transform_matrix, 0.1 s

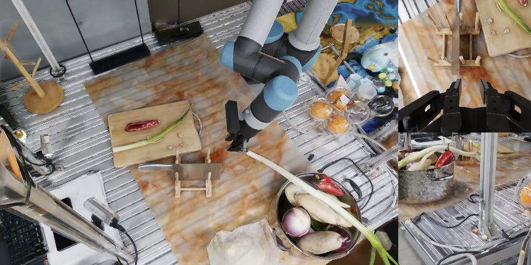R 414 -231 200, -2 -32 -95, -99 14 -3, 29. Camera 787 -430 1036, -45 11 -89, 17 98 4
matrix: -0.145 -0.989 -0.020 0.414 -0.937 0.143 -0.319 -0.231 0.319 -0.028 -0.947 0.200; gripper: 0.029

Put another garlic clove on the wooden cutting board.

matrix: 0.170 -0.984 0.052 0.459 -0.976 -0.176 -0.129 -0.126 0.136 -0.029 -0.990 0.231
